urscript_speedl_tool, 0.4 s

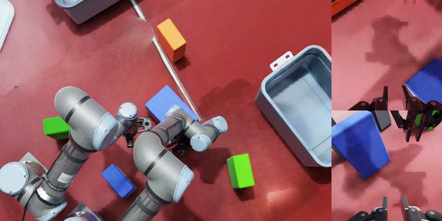R 13 2229 206, -70 67 -26, -10 28 96, 24. L -167 2246 244, -5 96 -29, 12 -28 -95, 24. Camera 2411, 0 99 17, 100 0 0

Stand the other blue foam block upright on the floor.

speedl(in_tool([-0.078, 0.199, -0.142, -0.19, -0.23, -0.94]), a=5) # right
rq_move(186) # right
speedl(in_tool([0.132, -0.012, -0.057, 0.75, 0.15, -0.57]), a=5) # left
rq_move(185) # left
